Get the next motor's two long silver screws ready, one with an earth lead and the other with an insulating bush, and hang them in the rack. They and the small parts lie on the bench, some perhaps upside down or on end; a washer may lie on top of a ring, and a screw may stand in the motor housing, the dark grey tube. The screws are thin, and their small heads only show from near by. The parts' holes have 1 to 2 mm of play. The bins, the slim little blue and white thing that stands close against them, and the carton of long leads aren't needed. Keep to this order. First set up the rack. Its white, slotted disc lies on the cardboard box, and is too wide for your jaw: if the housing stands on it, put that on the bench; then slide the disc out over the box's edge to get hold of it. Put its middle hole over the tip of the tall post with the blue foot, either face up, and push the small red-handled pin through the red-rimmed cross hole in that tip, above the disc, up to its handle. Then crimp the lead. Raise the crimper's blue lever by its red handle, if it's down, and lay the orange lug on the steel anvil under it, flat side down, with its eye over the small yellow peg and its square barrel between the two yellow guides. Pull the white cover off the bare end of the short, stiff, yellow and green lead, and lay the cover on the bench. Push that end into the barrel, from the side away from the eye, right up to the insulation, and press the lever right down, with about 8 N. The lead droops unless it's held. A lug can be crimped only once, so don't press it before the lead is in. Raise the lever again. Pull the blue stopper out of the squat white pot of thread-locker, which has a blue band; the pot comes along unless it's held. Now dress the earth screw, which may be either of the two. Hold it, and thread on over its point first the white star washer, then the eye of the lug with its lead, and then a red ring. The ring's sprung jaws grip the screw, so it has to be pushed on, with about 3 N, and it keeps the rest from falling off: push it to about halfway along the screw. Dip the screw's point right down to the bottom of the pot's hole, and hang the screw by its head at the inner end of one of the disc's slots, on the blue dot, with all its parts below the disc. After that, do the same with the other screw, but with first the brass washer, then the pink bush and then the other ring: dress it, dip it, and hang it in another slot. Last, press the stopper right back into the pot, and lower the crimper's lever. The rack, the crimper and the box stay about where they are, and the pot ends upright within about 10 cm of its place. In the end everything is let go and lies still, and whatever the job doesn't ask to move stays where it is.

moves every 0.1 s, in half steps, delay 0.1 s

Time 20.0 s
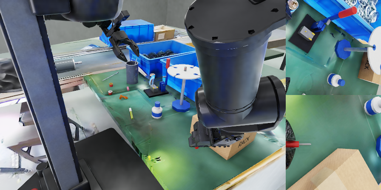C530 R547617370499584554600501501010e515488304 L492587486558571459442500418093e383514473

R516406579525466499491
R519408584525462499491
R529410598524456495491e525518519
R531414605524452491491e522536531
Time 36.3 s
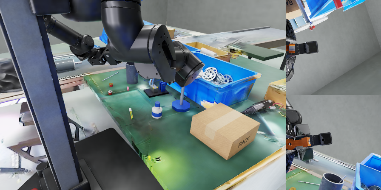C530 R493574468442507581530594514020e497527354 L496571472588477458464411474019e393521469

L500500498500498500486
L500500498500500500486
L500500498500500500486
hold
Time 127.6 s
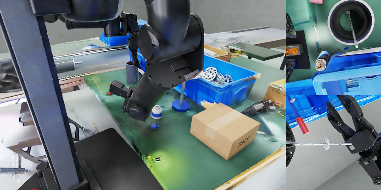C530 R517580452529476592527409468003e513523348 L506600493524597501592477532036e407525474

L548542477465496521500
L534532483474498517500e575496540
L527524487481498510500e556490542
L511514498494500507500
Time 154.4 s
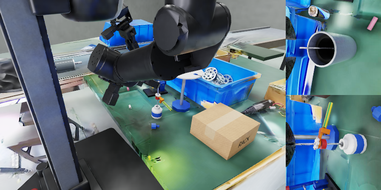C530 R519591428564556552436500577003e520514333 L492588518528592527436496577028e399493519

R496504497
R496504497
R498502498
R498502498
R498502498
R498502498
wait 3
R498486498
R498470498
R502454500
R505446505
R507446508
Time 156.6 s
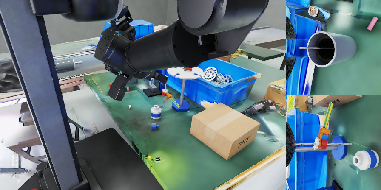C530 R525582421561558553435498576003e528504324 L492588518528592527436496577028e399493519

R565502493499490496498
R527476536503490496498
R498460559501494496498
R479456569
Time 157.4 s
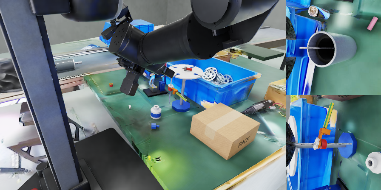C530 R532579428558558558429501571003e533502325 L492588518528592527436496577028e399493519

R504492509
R505492505
R505492505
R505492505
R505492505
R505494505
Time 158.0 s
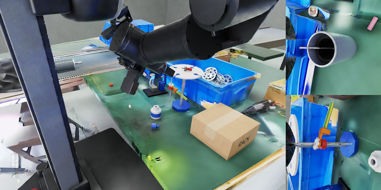C530 R532579429558558558429500571003e532502326 L492588518528592527436496577028e399493519

R504496503
R502496502
hold
hold
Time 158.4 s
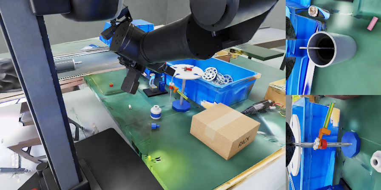C530 R532578429558557558429500571003e533502326 L492588518528592527436496577028e399493519

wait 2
R505500505
R508500510
R511500515
R513502515502498500498
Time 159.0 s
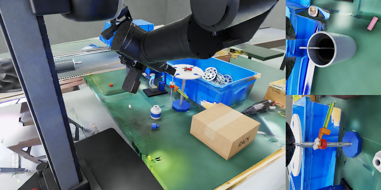C530 R534578431558557558429500571003e533502326 L492588518528592527436496577028e399493519

R514502513
R516502512
R516504513
R517506518
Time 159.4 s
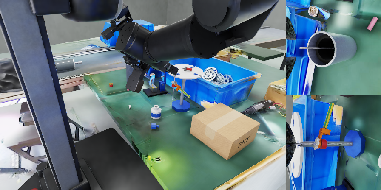C530 R536579433558557559429500570003e534503327 L492588518528592527436496577028e399493519

R515508515
R514508513
R510506510
R507504508
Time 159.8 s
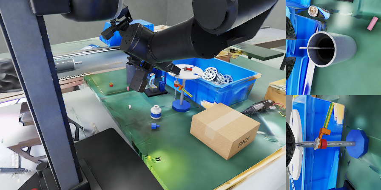C530 R539580436558557559429500570003e534503329 L492588518528592527436496577028e399493519

R503502505
hold
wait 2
R500500500500500500515
R500500500500500500515
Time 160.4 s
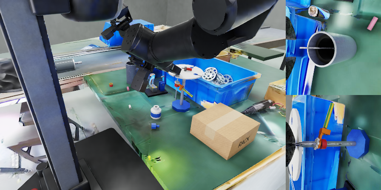C530 R540580437558556559429500570004e535504330 L492588518528592527436496577028e399493519

R500500500500500500512
R500500500500500500505
hold
hold
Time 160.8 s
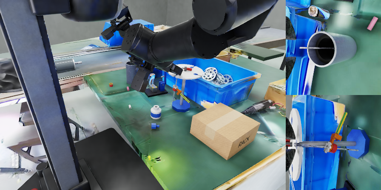C530 R540580437558556559429500570016e535504330 L492588518528592527436496577028e399493519

hold
hold
hold
R488488487
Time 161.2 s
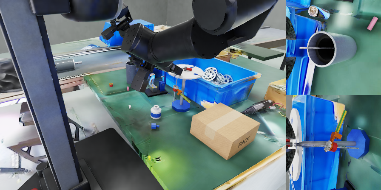C530 R540580437558556559429500570016e535504330 L492588518528592527436496577028e399493519

R476478477
R468476467
R466476466
R478486477
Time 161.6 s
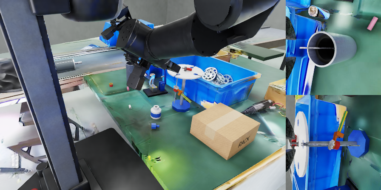C530 R536576434558556559429500570016e534502327 L492588518528592527436496577028e399493519

R490498490
R497502495
R499502496
R499502496
R499502496
R499500496
hold
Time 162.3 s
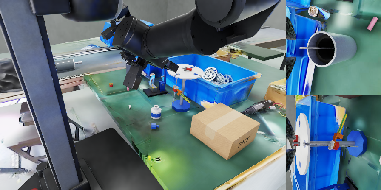C530 R534574431558556559429500570016e534501325 L492588518528592527436496577028e399493519

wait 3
L500516502
L502532502
L500540500
L500540500
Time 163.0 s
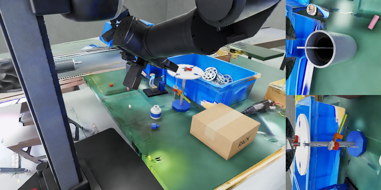C530 R534574431558556559429500570016e534501325 L493592519528592528436496577028e400494518

L502532500
L502522502
L502510500
L498504500
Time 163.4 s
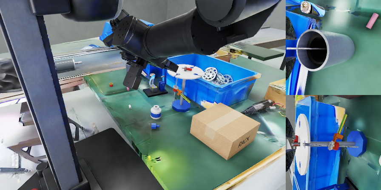C530 R534574431558556559429500570016e534501325 L493597519528592527436497577028e401497516

L498502498500500500472
L498502500500500500472
L498502500500500500481
hold
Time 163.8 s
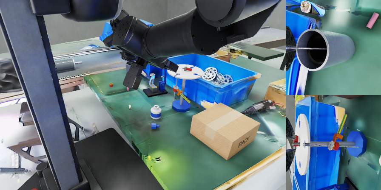C530 R534574431558556559429500570016e534501325 L493597519528592527436497577003e402497516

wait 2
R488502508500494508500 L502488500
R476502515498486518500 L505476503
R462500525500478531500 L512460511
R455498531504476542500 L519448516
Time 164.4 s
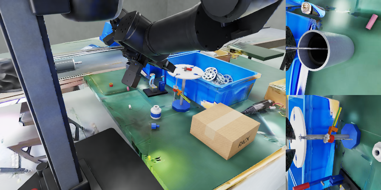C530 R529576433547563562424492565016e536498324 L493595519527592527436497577003e401496517

R448500532506476548500 L519438516
R446502532509478553500 L518434514
R449502528513484554500 L512426511
R456504525515490554500 L509418508
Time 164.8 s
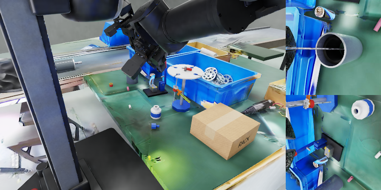C530 R515577439510570571424459551016e541491323 L496584520527592527436497577003e401492520

R461504522519496555500 L507414508
R467502522521502554500 L507412508
R473500521524508552500 L507422497497496495498
R471496521528510553500 L506430489493490494498
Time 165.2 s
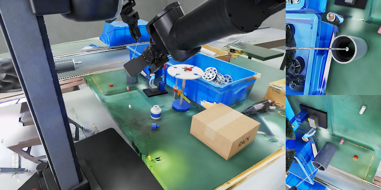C530 R506576443482556581447425540016e541491323 L496569520527593526435498576003e400486523

R482494519530514551505 L504448470486478491498
R491494514531520549505 L505462456480470490498e482502490
R499496512531526547500 L501478437472462488498e479514483
R504500509531528545500 L505482427468456485498
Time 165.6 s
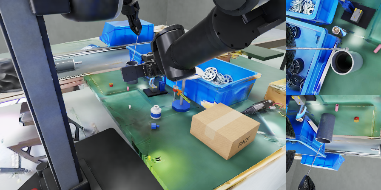C530 R503573447476527593483404523020e537497325 L497559514529594520423510563003e397483523

R514506503535532540500 L501490418464456484498
R523510499535536536500e434562521 L502494415462454484498
R524520491532538533500 L502502413461450484498
R529524488530540531500 L503506407459450483498
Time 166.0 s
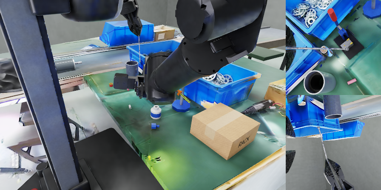C530 R507573448496497600514401497021e527509329 L498558499535593508409532528003e392489517

R526528483528536524500 L501514408461450484498
R524528483525534519500 L501518408460452486498e469576406
R522526484518526514500 L500526414462458488498e470566402
R515522487512520511500 L501526429468460487498
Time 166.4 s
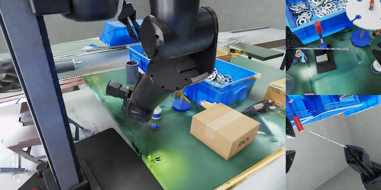C530 R512577444522479595526407473021e514518336 L499561483545589497411544486003e387501503

R511512494505512505500 L499522447477470491498
R502504500 L498522453481480494498
L501510478491490496498
L498506491
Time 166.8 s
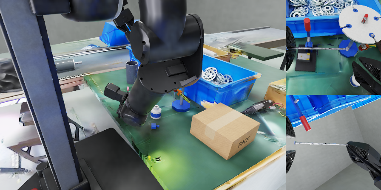C530 R513579443529476593527409468021e510521340 L499565473552585494419546463003e383508490

hold
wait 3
R503498515
R506496530504498501500
R510490541
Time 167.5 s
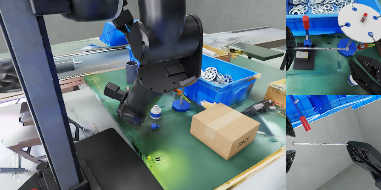C530 R513579445530476592528409468021e510521340 L499565472552585493420546462003e383508489

R513490544504500501500
R510492533
R507494524
R506498511
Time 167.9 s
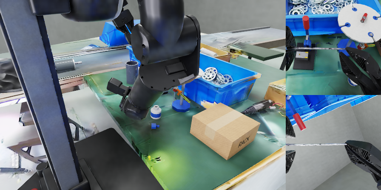C530 R515577452530474592529410466021e510523345 L499565472552585493420546462003e383508489

R505498505
R504498501500498500479
R502498500500498500479
R502500500500500500486
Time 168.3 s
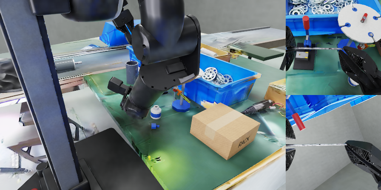C530 R515577452529474592529411466009e511523345 L499565472552585493420546462003e383508489

hold
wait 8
L500500500500500500520
L500500500500500500520
L500500500500500500516
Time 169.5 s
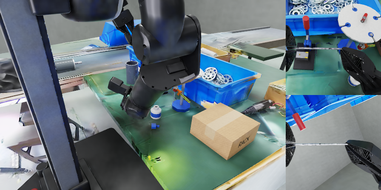C530 R516577452530475592529410466003e511523345 L499565472552585493420546462010e383508489

L500500500500500500507
hold
hold
hold
